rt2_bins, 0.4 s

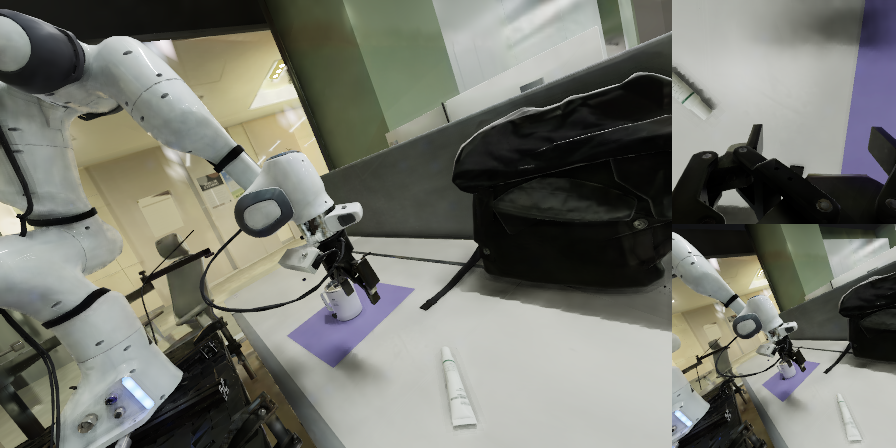R 447 -217 136, 12 0 -99, -3 100 -1, 88. Camera 191 -698 419, 47 86 -19, 77 -51 -38

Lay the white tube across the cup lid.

0 127 83 121 127 136 178 1
